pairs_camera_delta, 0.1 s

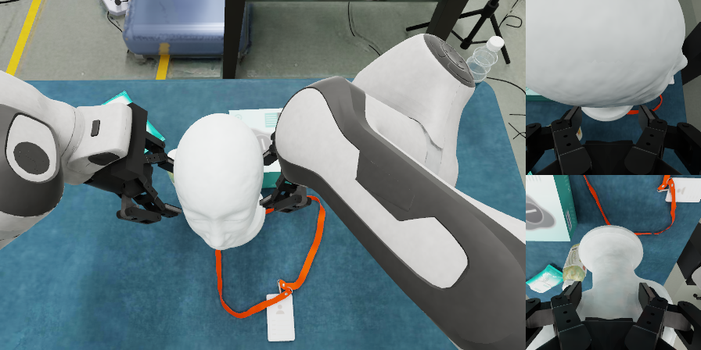R 7 9 612, -52 37 77, 3 91 -41, 65. L -143 22 601, 51 32 79, 6 91 -41, 65. Camera 861, 0 -40 -91

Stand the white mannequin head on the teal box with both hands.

R: position x=+12 y=-38 z=+13 rotation rx=+0.3 ry=-0.8 rz=-0.9 grip=+1 | L: position x=+32 y=-38 z=+15 rotation rx=+0.0 ry=+1.3 rz=-0.5
